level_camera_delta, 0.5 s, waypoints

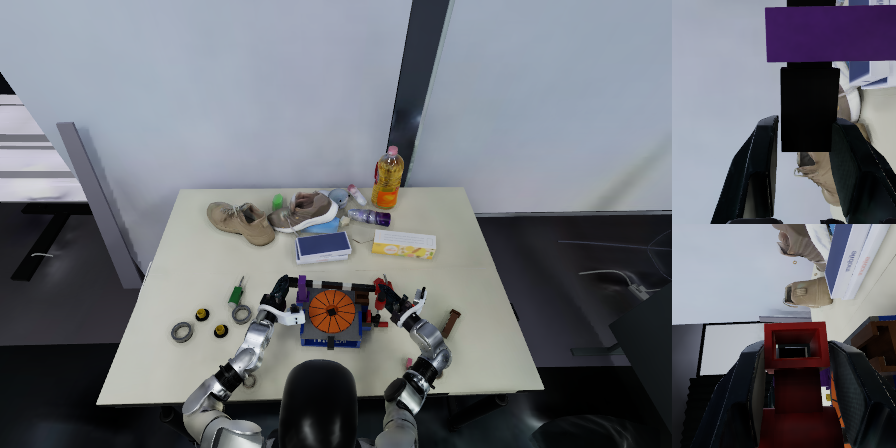R 148 830 481, -61 1 79, -1 100 -2, 33. L -110 827 503, 33 1 94, -1 100 -1, 26. Camera 987, 2 75 66, 100 -3 0

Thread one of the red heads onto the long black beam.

R478493501501497497467 L503500499500502500474
